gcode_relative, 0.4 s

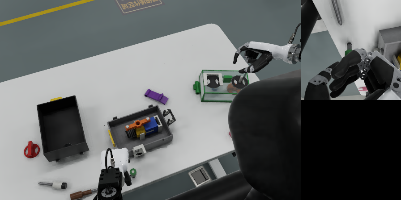R 439 -329 233, 12 94 -31, 99 -13 0, 33, tips -68 112 187, -75 169 204, -73 119 151, -92 124 140, -112 129 130. L 319 97 71, -9 -48 -87, 97 -23 3, 40, tips 48 108 185, 52 184 195, 53 126 143, 74 131 135, 94 134 126. Camera -26 173 968, 51 -22 -83, -39 -92 0

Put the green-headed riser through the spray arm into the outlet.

T1 G91 G1 X-0.4 Y-12.3 Z4.7 A1.0 B-0.3 C-0.9 S37.5
T2 G91 G1 X-2.6 Y-1.0 Z-1.1 A-0.3 B0.5 C-0.1 S36.7
